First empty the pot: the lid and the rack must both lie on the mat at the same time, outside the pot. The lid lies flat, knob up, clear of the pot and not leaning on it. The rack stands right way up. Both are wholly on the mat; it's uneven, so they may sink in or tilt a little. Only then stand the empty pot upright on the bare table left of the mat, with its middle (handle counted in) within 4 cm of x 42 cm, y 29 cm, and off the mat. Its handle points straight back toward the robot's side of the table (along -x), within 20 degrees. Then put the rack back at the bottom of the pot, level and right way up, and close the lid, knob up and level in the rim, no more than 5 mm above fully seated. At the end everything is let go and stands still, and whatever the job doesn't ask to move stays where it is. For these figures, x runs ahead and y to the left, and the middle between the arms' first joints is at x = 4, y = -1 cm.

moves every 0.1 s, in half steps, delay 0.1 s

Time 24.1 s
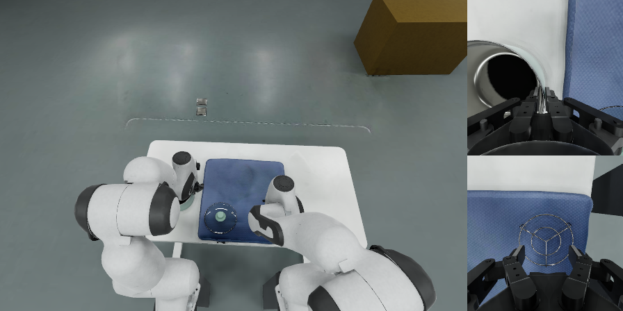C558 R539767337500600500497500400064e559626253 L447779371496600502600504499008e441629296

L500514500
L498516499
L500500500
hold
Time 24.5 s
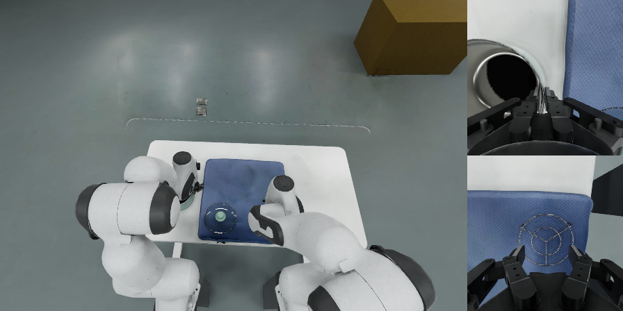C558 R539767337500600500497500400064e559626253 L447779371496600503600504499008e441629296

hold
hold
R500516500499498502500 L500500500500500500526
R502530501 L500500500500500500526
R501550503499498504500 L500500500500500500524
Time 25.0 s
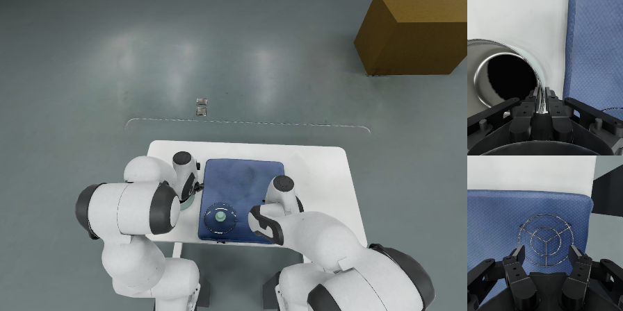C558 R539769337499600500498500400064e558626258 L447779371496600503600504499018e441629296

R501554503 L500502496500500500516
R499544502 L500486496498500499507
R499530504 L501470498
R499518502 L501442498497500497500
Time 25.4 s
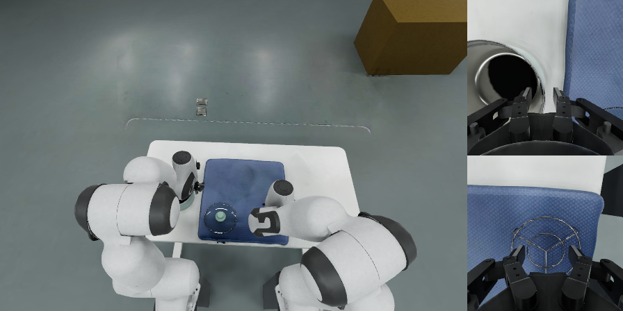C558 R539779337498600499499499400064e557625271 L447776371496600502600504499034e441628292

R499514502 L503430497496500494500
R500512500 L501440496496500494500
R499508502 L501456496
R500504500 L501480496
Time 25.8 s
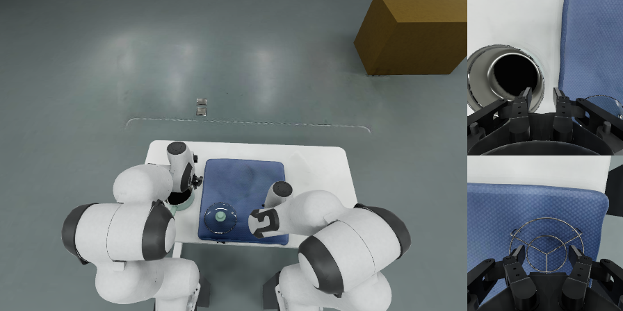C558 R539781337498600499499499400064e557626275 L447763371499600501600501499034e441626282

L501486498
R500500500502500501460 L501494498
R500500500502500501460
R501500498502500501460
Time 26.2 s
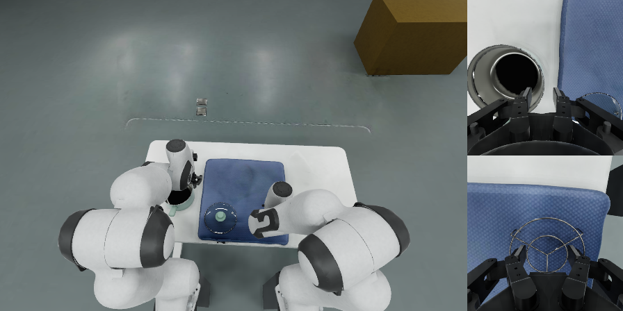C558 R539781338498600500499500400056e557626276 L447761371499600500600501499034e441626279

R499500497500500500460
R499500497500500500460
R499500497500500500460
hold
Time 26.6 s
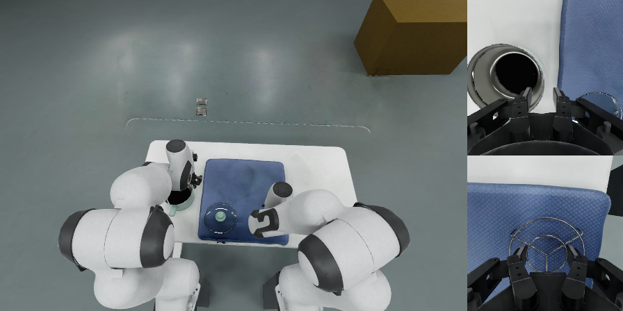C558 R539781338498600500499500400056e557626273 L447761371499600500600501499034e441625278

hold
R501480498 L487490495501506498500
R501458498 L473480492501514498500
R496420500 L446462479498524499500
R489398502 L430454471497530501500
R445412515500496500490 L405454462500538500500
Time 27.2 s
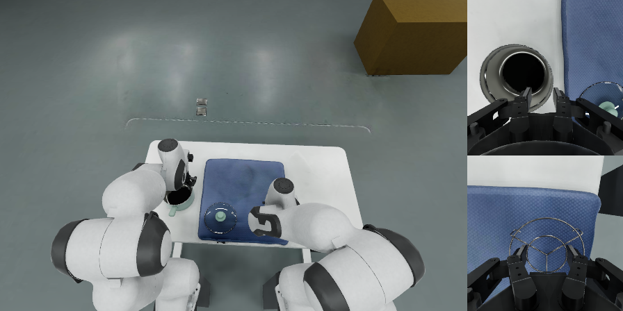C558 R538767338498600500499500400056e558626261 L438755368500600500598500482034e440625271

R406440528500494500490 L394460458500542500500
R374482538498492499490 L387474453500542500500
R377498543498492499490 L388480457499542502500
R377504543498494499490 L388486457500542500500
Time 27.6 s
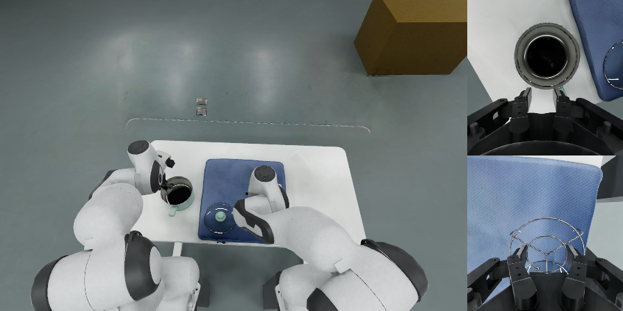C558 R515759344498600500505500400056e556626260 L415749359500600500588500452034e437626260

R376502545501494498490 L387486455500542500500
R377500543501494498490 L398484459500538500500
R378500546501494498490 L409484463499534502500
R379502544498492499490 L435488475499526502500
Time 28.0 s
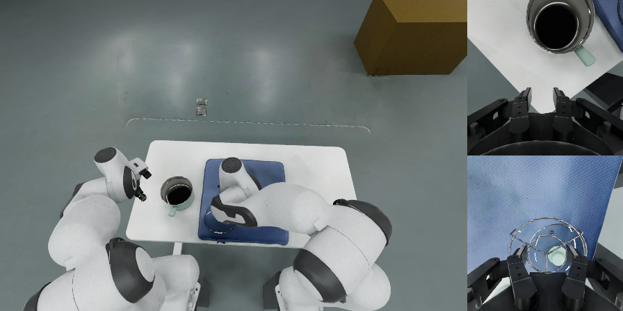C558 R489759352499600500510500401056e551628280 L393746351500600501570500429034e435627255

R376502545501492498490 L450492481499518502500
R374500544501494498490 L472496489497512501500
R375500542501494498490 L479496492498508499500
R376500545499494497490 L489498496
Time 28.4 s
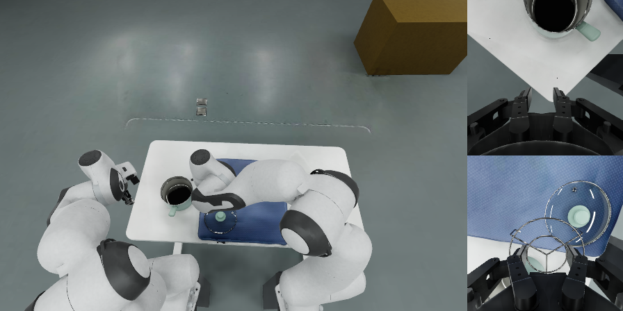C558 R462759360499600500516500401056e545636301 L386745348500600500563500422034e434627254

R377502547499494497490 L494498498
R380502544501494496490
R390502542501494496490
R417504533501494498490
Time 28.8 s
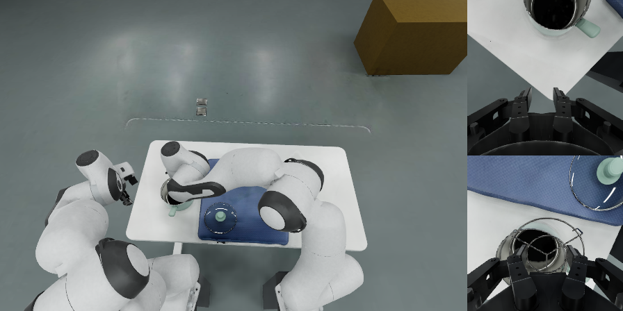C558 R438760368500600501521500402056e534648314 L385745348501600500562500422034e434627254

R439508526
R469510518
R483510511
R493508506
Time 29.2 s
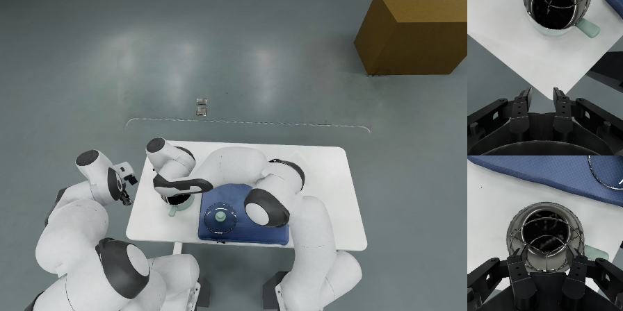C558 R429761372500600500522500402056e527655318 L385745348501600500562500422034e434627254

R499504504
R500502504
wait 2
R501518503
R501534503
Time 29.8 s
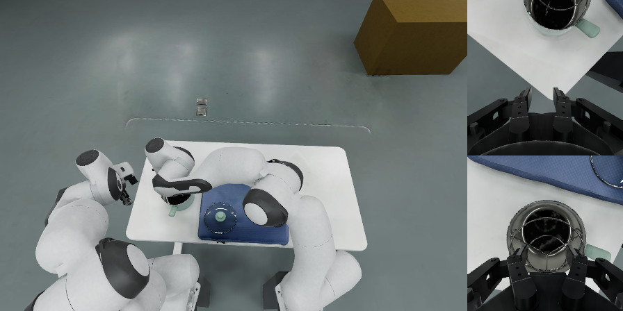C558 R429762372501600500522500402056e526657319 L385745348501600500562500422034e434627254

R499566502
R499582502
R499582502
R499570502
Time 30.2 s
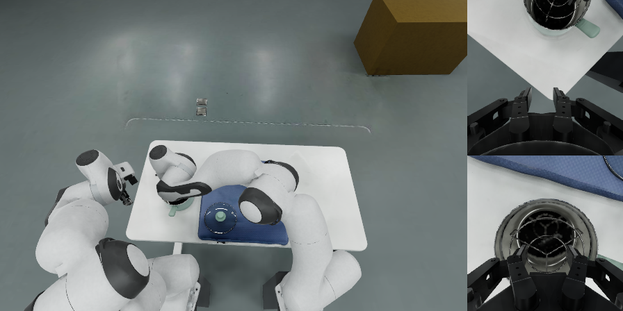C558 R429778371501600500522500402056e524662321 L385745348501600500562500422034e434627254

R499546504
R499534504
R499520504
R499516504
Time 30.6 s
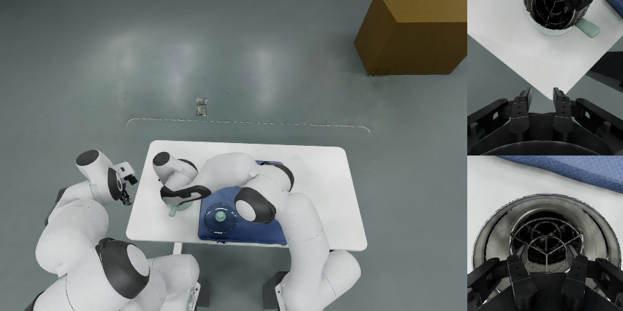C558 R429786372501600500522500402056e522666323 L385745348501600500562500422034e434627254

R499510504
R499510502
R499506502
hold
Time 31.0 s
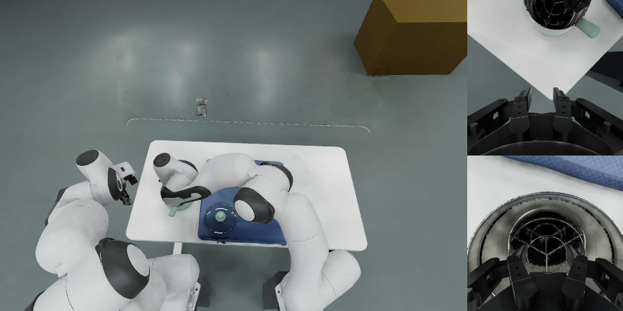C558 R429787372501600500522500402056e521667324 L385745348501600500562500422034e434627254

hold
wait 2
R501502503500500500514
R502502501500500500508
R502502501500500500508
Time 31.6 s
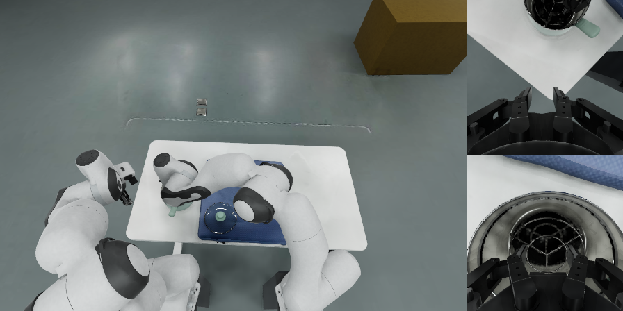C558 R429787372501600500522500402062e521667324 L385745348501600500562500422034e434627254

hold
R500478500
R500460500
R501424498
